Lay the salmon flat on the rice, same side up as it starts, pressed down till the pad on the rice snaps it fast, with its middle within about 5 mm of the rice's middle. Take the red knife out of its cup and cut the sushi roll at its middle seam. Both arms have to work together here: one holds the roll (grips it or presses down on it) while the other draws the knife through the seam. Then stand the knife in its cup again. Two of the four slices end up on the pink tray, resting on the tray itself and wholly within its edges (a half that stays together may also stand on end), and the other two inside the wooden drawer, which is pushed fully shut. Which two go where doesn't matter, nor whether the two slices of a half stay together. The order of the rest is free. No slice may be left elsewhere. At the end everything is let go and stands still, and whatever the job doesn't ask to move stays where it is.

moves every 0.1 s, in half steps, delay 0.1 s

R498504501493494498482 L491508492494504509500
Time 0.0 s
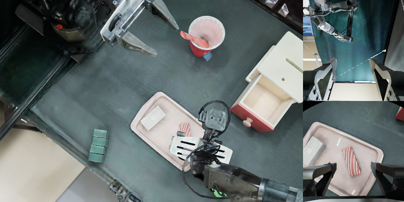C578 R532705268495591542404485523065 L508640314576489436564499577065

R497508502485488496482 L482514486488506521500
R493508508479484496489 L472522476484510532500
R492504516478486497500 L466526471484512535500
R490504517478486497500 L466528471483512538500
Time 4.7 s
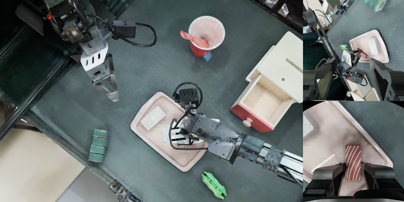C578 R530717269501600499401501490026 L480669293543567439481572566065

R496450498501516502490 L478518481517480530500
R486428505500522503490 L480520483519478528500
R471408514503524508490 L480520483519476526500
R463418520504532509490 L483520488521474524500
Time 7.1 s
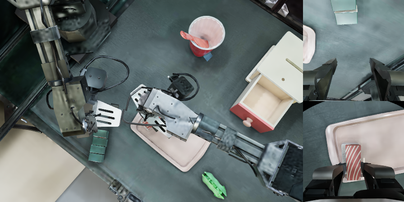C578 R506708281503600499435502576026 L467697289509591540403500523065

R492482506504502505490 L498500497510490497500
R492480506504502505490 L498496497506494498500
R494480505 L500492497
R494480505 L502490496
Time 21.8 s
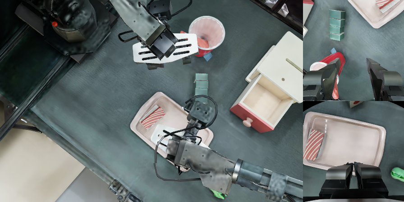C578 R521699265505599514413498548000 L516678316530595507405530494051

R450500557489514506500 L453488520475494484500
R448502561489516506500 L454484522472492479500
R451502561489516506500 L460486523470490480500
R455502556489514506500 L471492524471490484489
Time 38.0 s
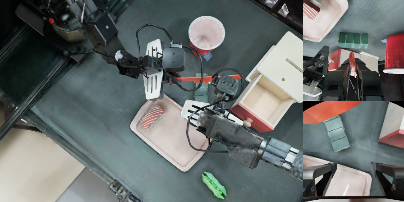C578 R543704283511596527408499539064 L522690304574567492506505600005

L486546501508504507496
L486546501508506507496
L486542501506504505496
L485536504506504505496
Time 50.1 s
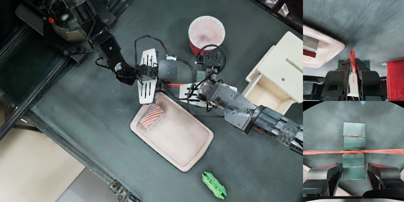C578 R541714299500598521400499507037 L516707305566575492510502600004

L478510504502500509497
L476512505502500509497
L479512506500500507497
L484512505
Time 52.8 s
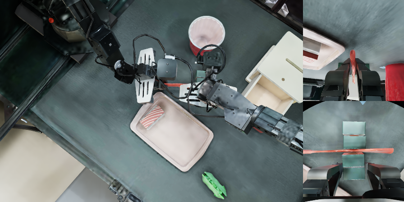C578 R541714299500598521400499507037 L514707306563577492509503600004

L491508502
L493508500
L494508502
L494506502
L494506502
L494508502
L494508502
L494506502
L494506502
L494506502
R500470493500502500490 L494508502
R500442487500506500490 L494506502
R497440490 L494506502
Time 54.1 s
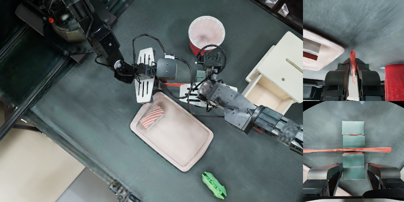C578 R543713298504598519400502508037 L513707306563577492508503600004

R488418491504504505490 L494506502
R484404489505504506490 L494506502
R483392488505506506490 L494508502
R494390485505508506490 L494508502
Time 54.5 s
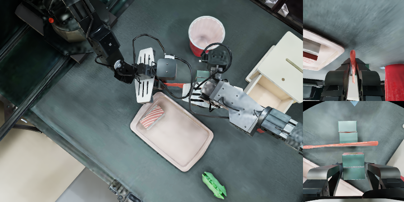C578 R543702296505598519401503512037 L513707306563577492508503600004

R504390485505508506490 L493508500
R508402487505506506490 L493506500
R528418491505518506490 L494476502503502500497
R550432493505530506490 L496446501505502496497
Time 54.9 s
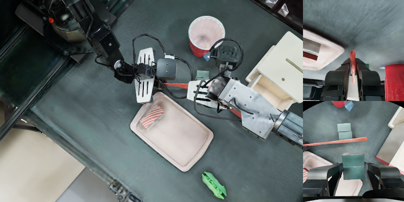C578 R545689293505598519402502518037 L513707306563577492509502600004

R544450495504524505490 L497452500
R557468500504524505490 L499448496
R570480500502526503490 L502440496
R574480502504528505490 L504434495
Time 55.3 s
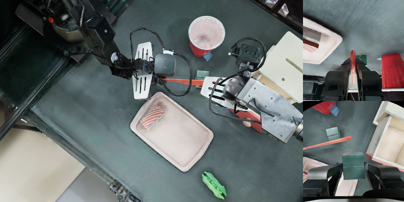C578 R555685292507598518406501533037 L512697307564577494511500599004

R578484501502528503490 L506432501492492503497
R582486499504528502490 L505432506489488506497
R577488500504526502490 L507434510486486505497
R580488500504528502490 L510438513482480513497
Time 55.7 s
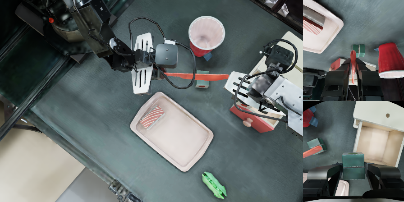C578 R569685292510598517413500549037 L512685309563578493507504600004

R583490501503530500490 L509442516480476520497
R574490499503526500490 L512438523475472524497
R560492500501522502490 L512438526472472526497
R536492501501512502490 L514434525468474524497
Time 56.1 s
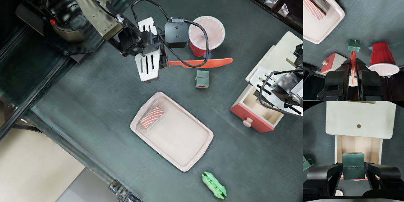C578 R581684291513598516422500562037 L513675314552585491492515598004

R516492501501506502490 L514434525464476522497
R504494499 L514434525461478522497
R502492499 L515436524460480520497
R502492499 L516440525458482517497
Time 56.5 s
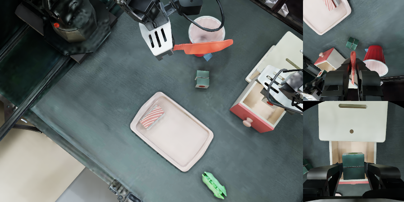C578 R583684292513598515423500564037 L515664320542589479476533591004

R502492499 L516444525456486515497
R502494499 L518450524460480513497
R502494499 L518456524464472515496
R502494499 L517462520465472516497
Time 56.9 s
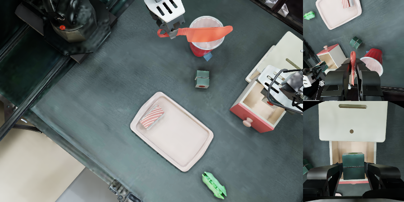C578 R583684292513598516423500564037 L516657327536586463462549578004

R502494499 L516466518466472518497
R502496499 L517474520467474520496
R500496500 L519478518466474521496
L519480518464476522496
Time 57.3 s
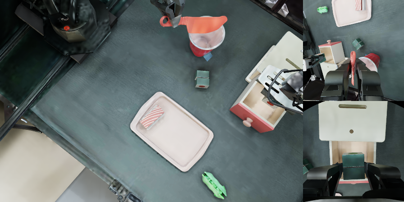C578 R583684292513598516423500564037 L517652331533582453445557561004

R500496500 L520482520464476522497
R500496500 L520482520463476520497
R502496499 L519482518463478520497
R500496500 L519482518460478520497
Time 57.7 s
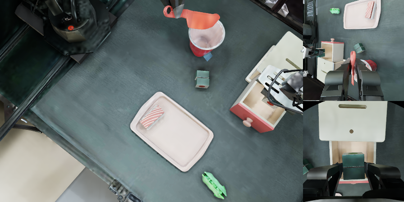C578 R583683292513598516423500564037 L518650335530575440431560540004

L520482520459480518497
L520484520460482517497
L516486518464484515497
L514490512470486513497
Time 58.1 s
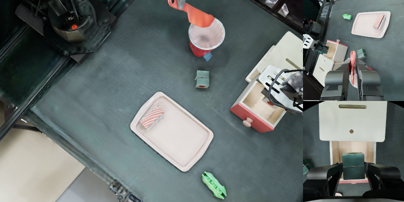C578 R583683292513598516423499564037 L519648339530563428422559520004

L514492512471488512497
L511496512470488513497
L511498512474490512497
L510500510477492510497
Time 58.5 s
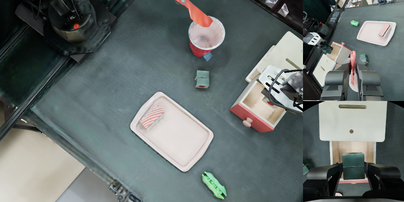C578 R583683292513598516423499564037 L520647342531554422418557507004

L510500507479494508497
L509500506485494506497
L508502504491496504497
L508502501492496503497
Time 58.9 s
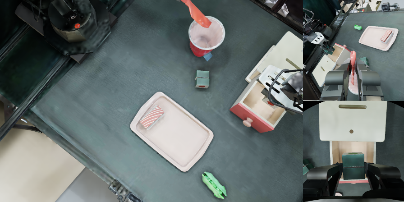C578 R583683292513598516423499564037 L520646342531550419417556502004

L508504501492496503497
L508504504495496504497
L508504504495498504497
L508504504495498504497
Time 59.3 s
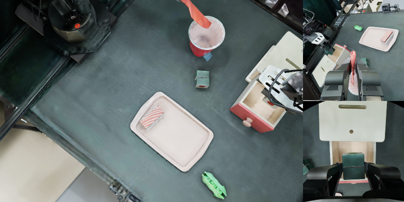C578 R583683292513598516423499564037 L520646342531549418417555502004

L510504503495496504497
L510504503495496504497
L510504503
L508502504
L508502504
L508502504
R500530500 L514528502494498502497
R500560500 L521554502494500502497
R498556501 L517548500
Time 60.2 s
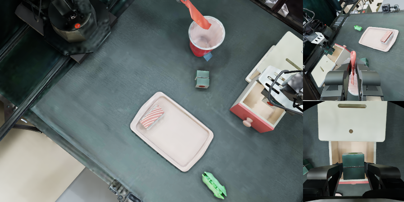C578 R583686292512598517424498564037 L522650343531548418416555501004

R498562501 L516556498495500504496
R498570501 L518568497494502502497
R500564503 L516560495494502502496
R500566500 L517564492494502502496
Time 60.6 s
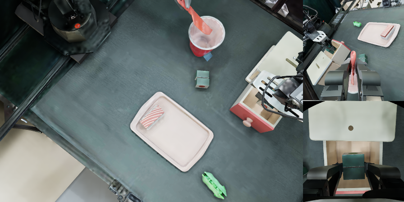C578 R583696292512598517424498564037 L524660344530547417416554500004

R500574500 L520572493494502502496
R499558498 L512554493
R500550497 L507542492
R500552497 L508542494
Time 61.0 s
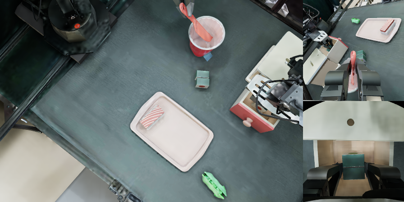C578 R583704292512598517424498564037 L527670344529546416416554500004

R500540497 L505546494
R500526497 L502544493
R502516496499498498514 L501540492
R502512496499498498509 L502540493
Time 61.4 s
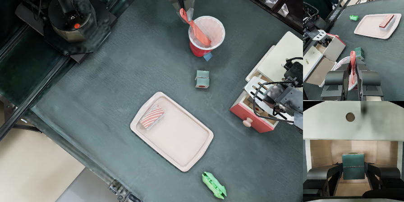C578 R583708292512598517423498564037 L527677344529546416416554500004

R501482494499498498507 L501526494
R500450493 L501514494
R498448497 L501508494
R491436502 L501508494
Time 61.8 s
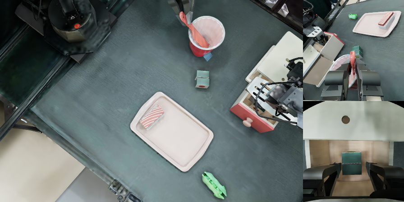C578 R584703291513598516424500565046 L527679343529545416416554500004

R488426501 L501508494
R488426501 L499508496
R475434484501498502460 L499508496497502502531
R462438469503500500460 L500508497498500501531
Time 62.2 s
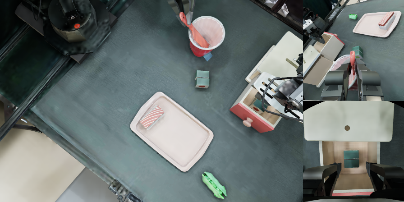C578 R584692290514598516424500565031 L528680343529545416416554500012

R446458451503498500469 L500504497498500501523
R440480443504498499489 L499502496498500501505
R440492440506498498500 L499502496
R458498457 L499500496
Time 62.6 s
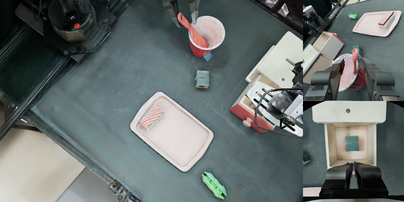C578 R575687281514597519425498566000 L528680343529545416416554500034

R462510456 L484478502500502500516
R463524450502500496500 L469454508498502501516
R463526453 L467448510500500500509
R472552466 L465444514
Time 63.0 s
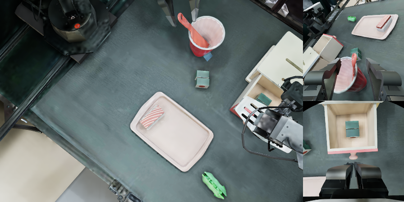C578 R568688273514597521425497566000 L524675344528545415416553501049

R487576482 L461440514
R494576489 L464446515
R500578497 L474454505501500502515
R505584504 L482460496502500503515
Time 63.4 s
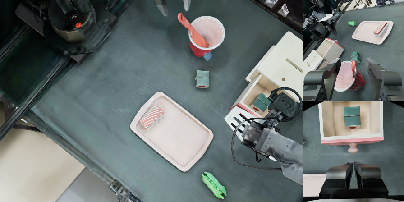C578 R567699272514597521425497566000 L518666346528545415415553501056

R525566526 L493476490512504509508
R541542549 L503486488521508514500
R540522543 L506492488517510510500
R544516545 L514496482520512510500
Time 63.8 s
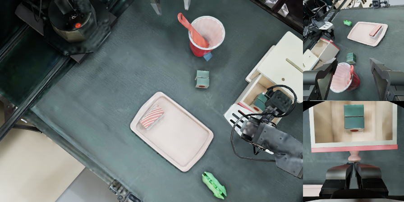C578 R571706278514597521425497566000 L517664343521554418411545507063

R545514551 L520504477524514515500
R541514542 L519504476520512513500
R543512548 L521506472522512513500
R545510554 L527510472528510517500
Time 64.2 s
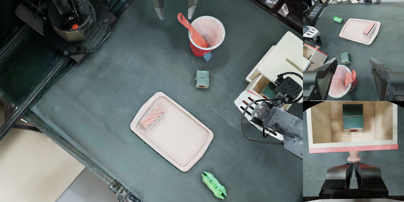C578 R578707285515597521424498565000 L520665340510565424408535518063

R536508545 L522508473522510513500
R536506548 L526508468526508511500
R533506550 L532512466532506513500
R530506547 L538516457540506513500
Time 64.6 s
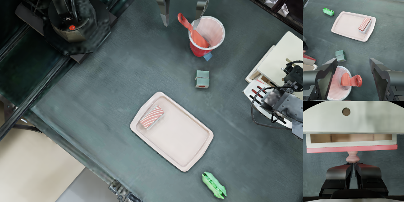C578 R585707293516597520424499565000 L524667334499577436406521526063

R528506544 L537516450543506510500
R515506526 L542516449544500505500
R504506515 L545518449544496499500
R502506509 L546518448544492495500
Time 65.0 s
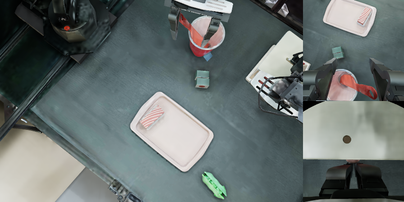C578 R588707297515597520424499565000 L529671324493590457405507530063

R500504510 L543514450541492492500
R502506509 L534508465528494491500
R503504510 L528504471523492490500
R503504510 L528504477520490490500
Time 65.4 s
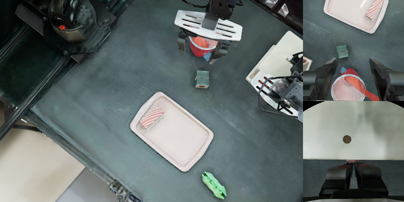C578 R588707297515597520424499565000 L534674317496597476403503526063

R503504510 L529504476519490488500
R500504510 L524502475517492490500
R503504510 L518496484511496492500
R502502509 L516496488508496491500
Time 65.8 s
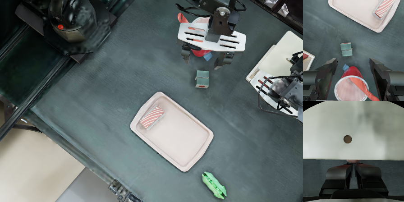C578 R588707297515597520424499565000 L536675313501599485402504521063

R503504508 L517498490510492490500
R502502509 L518500487513490490500
R503504508 L518500484514492489500
R502502509 L518500484513492488500
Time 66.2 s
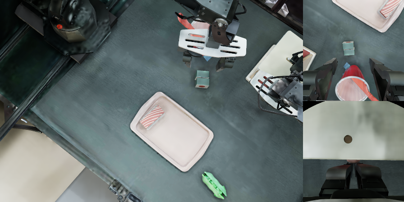C578 R588707297515597520424499565000 L537677311504600492401505516063

R502504506 L515496486509494488500
R503504508 L512492493504498492500
R503504508 L510490497
R503504508 L509492498
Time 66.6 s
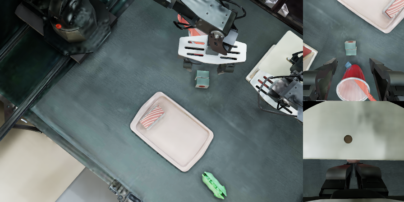C578 R588707297515597520424499565000 L538678310507600496401507514063

R503504508 L509490498
R502504506 L510490497
R502502506 L509490498
R502500503 L510490497
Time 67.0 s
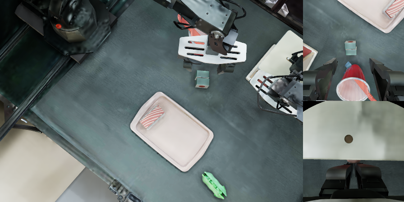C578 R588708298515597520424499565000 L538678310507600496401507514063

R501500504 L510490497
R501500504 L509490498
R502500503 L509490498
R502500503 L509490498
R502498503 L509490498
R502500503 L509490498
L508492497
L505494496
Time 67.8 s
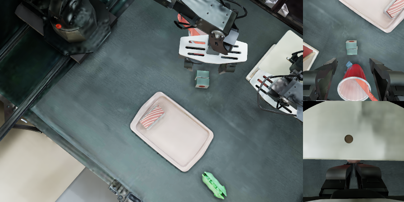C578 R588708298515597520424499565000 L539677310508600496401509514063

R502500503 L502496499
R502500503 L500498497
hold
hold
hold
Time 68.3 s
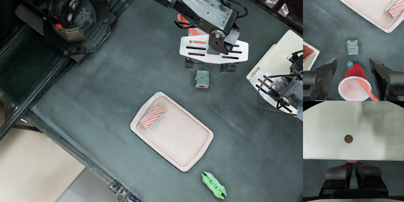C578 R588708298515597520424499565000 L539677310509600496401509514063

hold
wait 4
R483490480 L505528504507498502500
R467482460 L510556503515496504500
R469464441498500501540 L512578503521496504500
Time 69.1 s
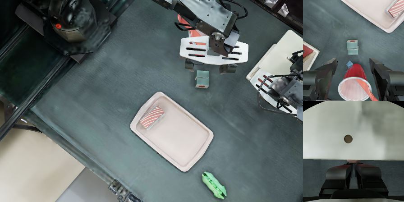C578 R587707297516597520425499567000 L540680310508600500401508513063

R473448428498498504540 L511582502522496503500
R487450430496500505540 L510574503522498503500
R500450430492502506534 L509570506517500502500
R507448425490502507521 L508568507513500500500
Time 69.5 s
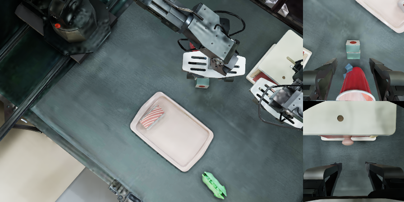C578 R585699288514597519426498567055 L542694309506599513401504512063

R509450428490500507509 L507562510510500500500
R509450428492500506500 L497564512507500502500
R509450426490500507500 L492564516
R504468442492498506500 L491544514
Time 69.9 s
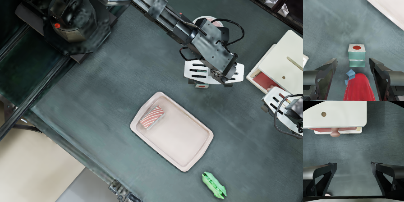C578 R588689278511598515427498568064 L544703310507599516401505511063

R503478453492498503500 L492538516
R503480453494498502500 L492540516
R500486460494498502500 L491532514
R496496471 L489520516
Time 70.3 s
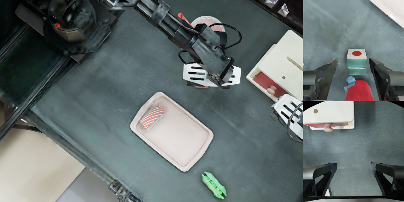C578 R590684273509599513428498569064 L544708310507599516401505512063

R494504479 L491512514502498503460
R494506482 L491510514502500503460
R494506482 L491510514502498503460
R496504488 L491508514502498503464
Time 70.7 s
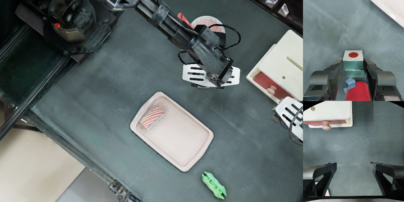C578 R589685272509599512427498569064 L544709310508598516401506512037

R496504488 L491508514504498505464
R497502490 L491508514504498505464
R497502490 L491510514
R497502490 L491510514
R497504490 L491510514
R496502491 L491510514
R497502492 L491496502
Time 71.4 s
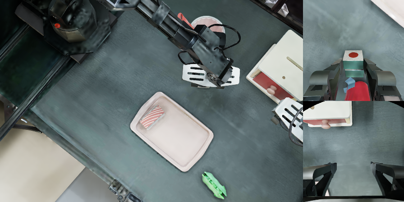C578 R589685271509599512427498569064 L544709310507598516401505512037

R497502492 L491486492
R497502492 L492480486
R495500494 L493480480
R495500494 L494486485
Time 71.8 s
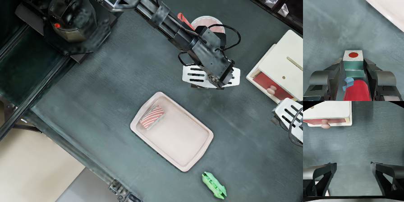C578 R589685271509599512427498569064 L543706308505598517401504511037

R495500494 L496486488
R498500494 L497486490
R496500495 L497484490
R498502497 L497482490
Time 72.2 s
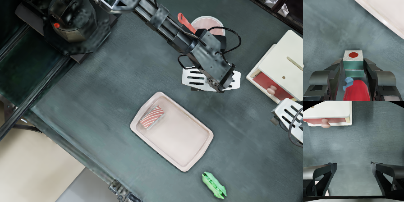C578 R589685271508599512427498568064 L542705306505598517401503511037

R498502497 L497482490
R499500496 L498486491
R499502496 L499488496
R499500496 L497492500
